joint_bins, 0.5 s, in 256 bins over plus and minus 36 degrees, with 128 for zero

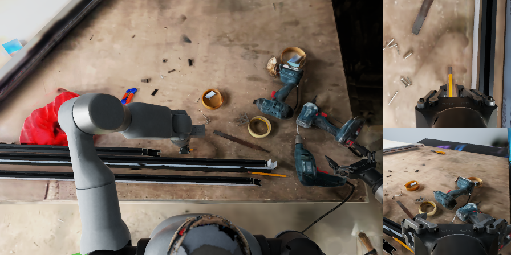R joints -143 48 111 120 55 -30 -48, 303 -472 267, 77 30 -56, 36 -93 0, 102. L joints 135 81 -62 -100 -91 29 15, 390 26 12, -1 -11 -99, -100 1 1, 19. Camera 54 29 1257, 33 -2 -94, -4 -100 1

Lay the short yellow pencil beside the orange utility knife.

128 128 128 128 128 128 128 255 128 128 128 128 129 128 129 0
